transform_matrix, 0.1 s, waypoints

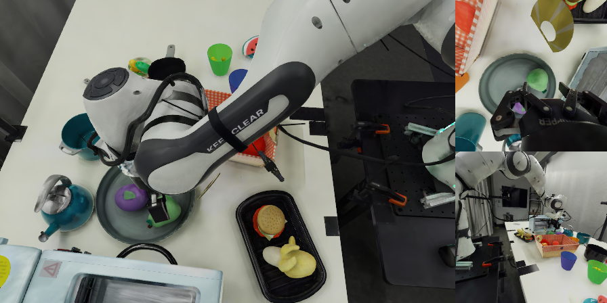R 710 157 88, -7 19 -98, -29 93 20, 82. Camera 551 354 739, 3 -46 -89, -100 -6 0
matrix: -0.953 -0.294 -0.073 0.710 -0.303 0.934 0.188 0.157 0.013 0.201 -0.980 0.088; gripper: 0.082

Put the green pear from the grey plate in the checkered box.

matrix: -0.925 -0.371 -0.083 0.712 -0.380 0.905 0.191 0.159 0.004 0.208 -0.978 0.056
